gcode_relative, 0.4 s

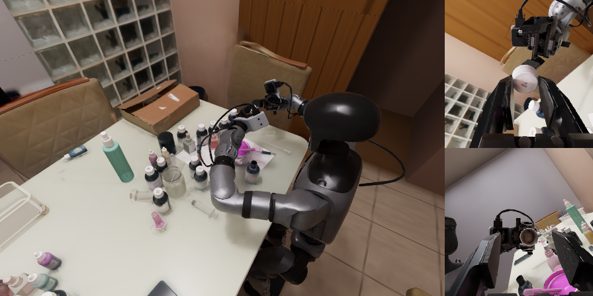R 299 -187 212, 22 86 46, 86 5 -51, 58. L 302 -128 205, 15 -99 1, -52 -9 -85, 27. Camera 22 442 654, 41 -57 -72, -81 -59 0

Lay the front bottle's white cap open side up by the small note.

T1 G91 G1 X0.0 Y-0.5 Z0.0 A0.1 B0.1 C0.0 S58.1
T2 G91 G1 X2.3 Y-2.1 Z2.5 A-1.9 B-1.4 C-0.1 S0.0
